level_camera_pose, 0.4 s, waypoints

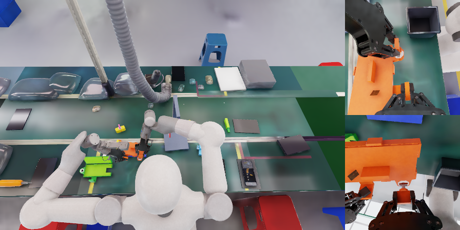R -172 1049 404, -25 85 -46, 96 26 -3, 25. L -262 1051 380, 54 84 -3, -2 -3 -100, 8. Camera 1244, 1 84 55, 100 -2 0
R457762351475585454596526497025 L434763345554584497498497400008

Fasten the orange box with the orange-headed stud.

R456764351475585454596527497000 L435763345554584497498497400000
